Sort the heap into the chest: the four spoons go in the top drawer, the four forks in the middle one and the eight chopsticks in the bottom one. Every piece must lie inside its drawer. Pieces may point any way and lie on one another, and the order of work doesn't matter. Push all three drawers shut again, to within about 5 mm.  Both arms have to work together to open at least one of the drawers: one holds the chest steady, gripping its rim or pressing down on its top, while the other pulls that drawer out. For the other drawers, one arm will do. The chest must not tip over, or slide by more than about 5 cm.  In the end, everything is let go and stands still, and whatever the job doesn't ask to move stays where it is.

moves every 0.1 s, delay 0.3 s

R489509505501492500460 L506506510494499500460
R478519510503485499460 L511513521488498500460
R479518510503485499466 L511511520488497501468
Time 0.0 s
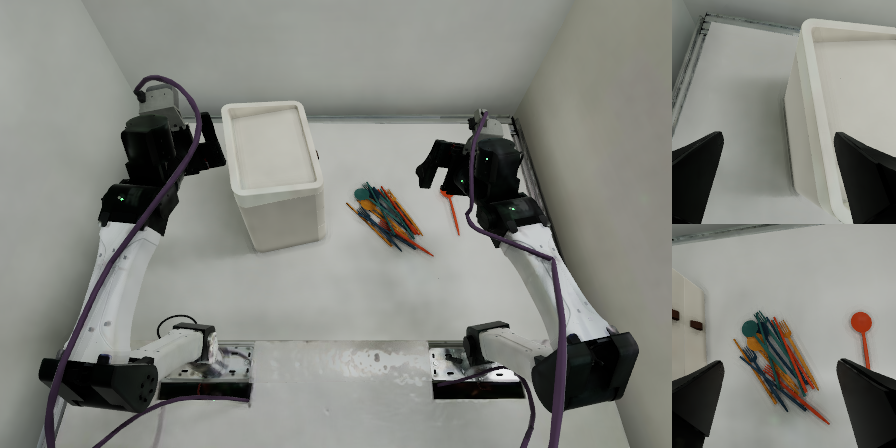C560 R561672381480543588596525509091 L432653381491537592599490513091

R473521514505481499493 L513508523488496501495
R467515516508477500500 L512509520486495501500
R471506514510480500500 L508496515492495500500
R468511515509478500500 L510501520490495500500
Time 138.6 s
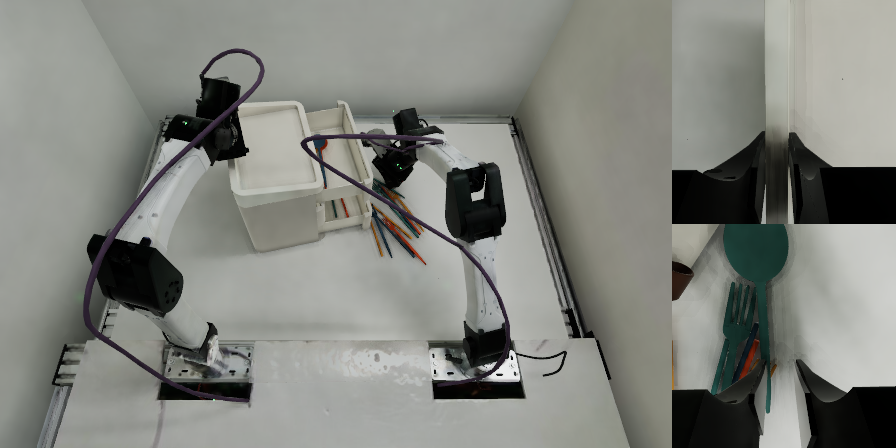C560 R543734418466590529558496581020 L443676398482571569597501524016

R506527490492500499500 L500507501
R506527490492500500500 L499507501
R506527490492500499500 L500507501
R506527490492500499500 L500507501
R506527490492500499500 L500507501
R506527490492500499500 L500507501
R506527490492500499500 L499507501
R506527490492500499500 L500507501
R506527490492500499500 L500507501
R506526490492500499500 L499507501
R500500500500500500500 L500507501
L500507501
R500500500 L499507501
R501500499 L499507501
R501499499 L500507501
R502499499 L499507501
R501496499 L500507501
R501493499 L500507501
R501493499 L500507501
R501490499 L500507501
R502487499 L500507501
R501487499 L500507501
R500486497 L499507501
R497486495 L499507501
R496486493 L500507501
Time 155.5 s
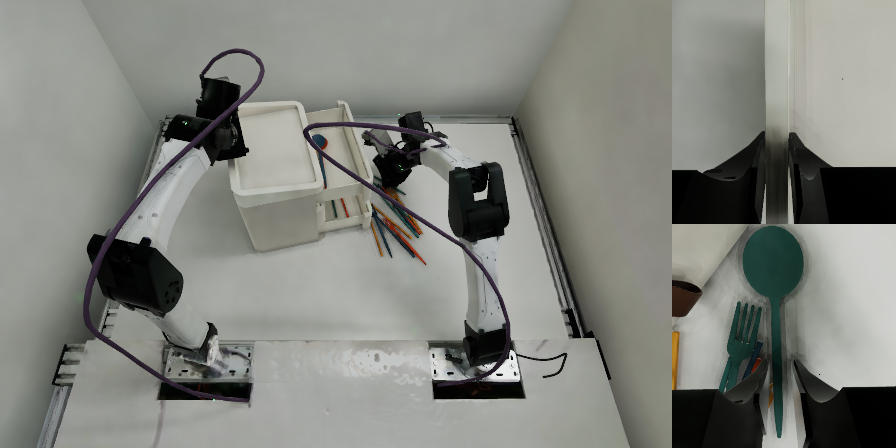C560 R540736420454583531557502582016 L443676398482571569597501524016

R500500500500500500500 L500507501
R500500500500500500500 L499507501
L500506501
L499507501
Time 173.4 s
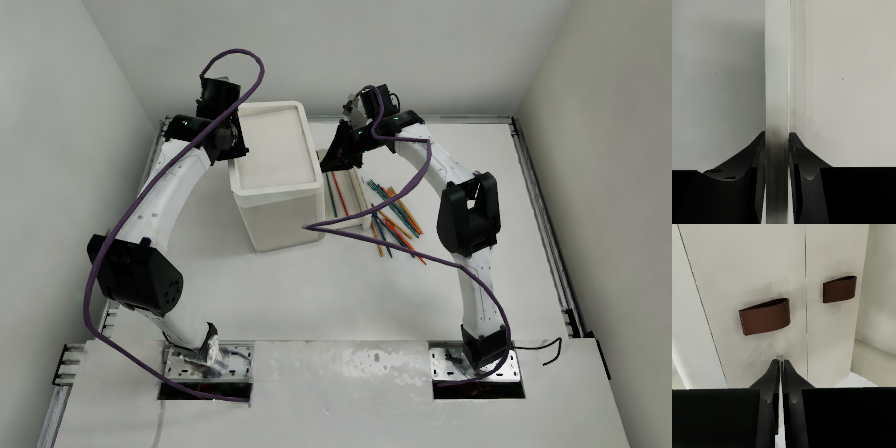C560 R494692399419557513558581507000 L443676398482571569597501524016

R486485494506498502500 L500506501
R486486494506498502500 L500506501
R486486494506498502500 L501506501
R486486494505498502500 L500507501
R486486493505498502500 L500507501
R486486493505498502500 L500506501
R501481496505497502500 L501506501
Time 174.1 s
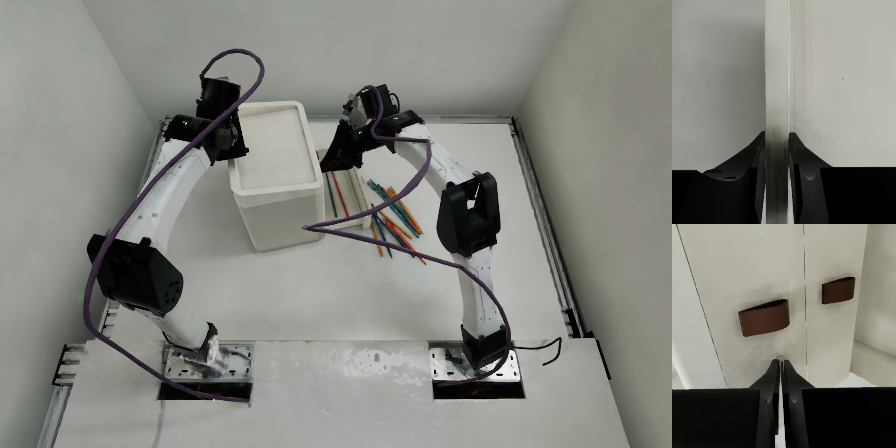C560 R494692399419557514559581507000 L443676398482570569597501524016

R515476498506497501500 L501506501
R526472500506496500500 L501506501
R537479496509494495514 L500506501
R547488493512492489511 L500506501
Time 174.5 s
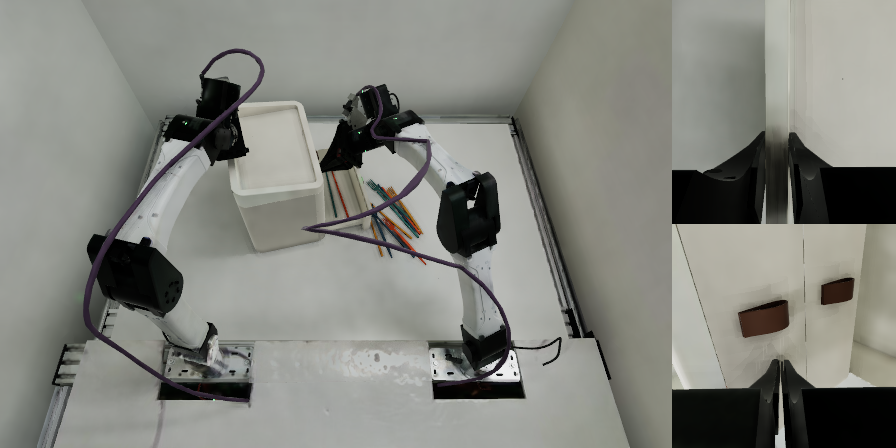C560 R494693399420558514559581507000 L443676398482570569597501524016

R540495491511494489509 L500506501
R537506486511492485500 L501506501
R536516484512492482500 L501506501
R540526480513491478500 L501506501
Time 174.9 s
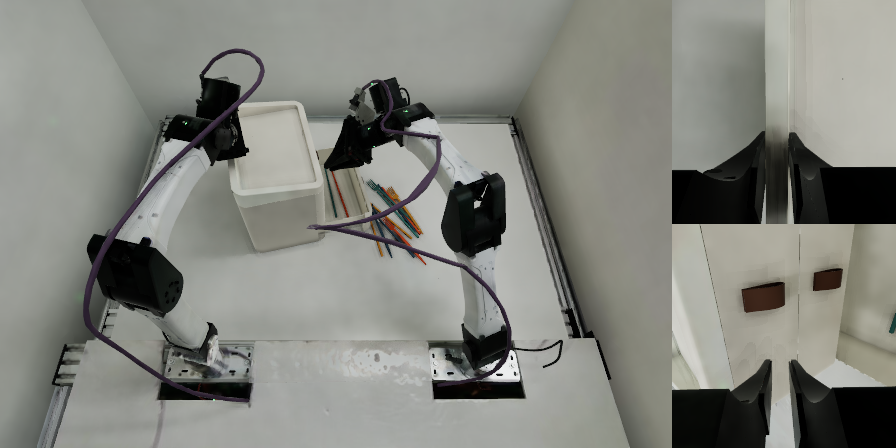C560 R501689399421560513561578514012 L443676398482570569597501524016

R544530480514491476500 L500506501
R546529482515491475500 L500506501
R546526485517490475500 L500506501
R546526486517490475500 L500506501
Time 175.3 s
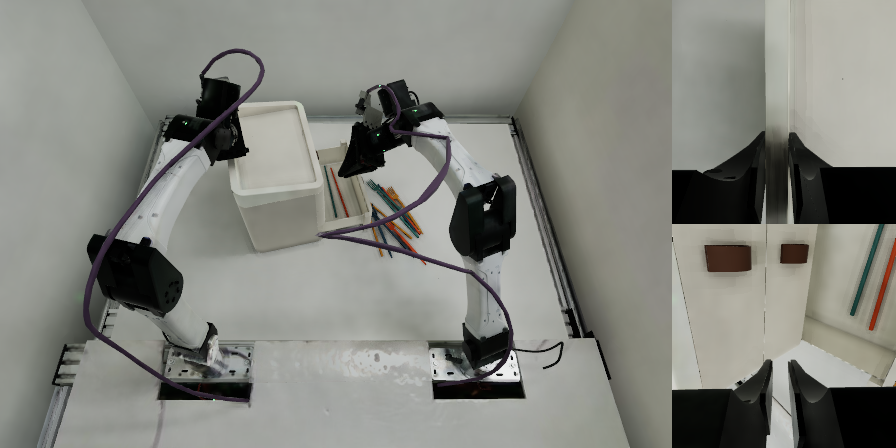C560 R509693394428568513569567526011 L443676398482570569597501524016

R546527486517490474500 L500506501
R545527487517490475500 L500506501
R543526489518489475500 L501506501
R542525491518489475500 L501506501
